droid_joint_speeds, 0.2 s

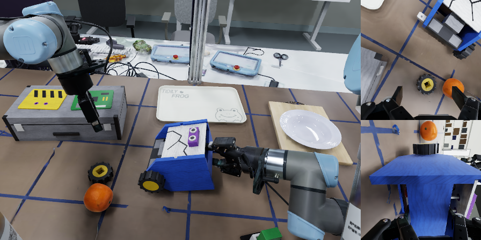R joints 84 -55 143 -217 -24 -146, 441 -41 111, 36 87 -32, 2 34 94, 62. L joints -76 -93 -110 -77 76 77, 469 285 172, -13 -27 -95, -86 -46 24, 88. Camera -30 24 642, 76 3 -65, 7 -100 4

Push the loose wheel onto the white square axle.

[0.00, 0.00, 0.00, 0.00, 0.00, 0.00, 0.75, 0.23, -0.10, -0.27, 0.15, -0.20, 0.94, 0.00]
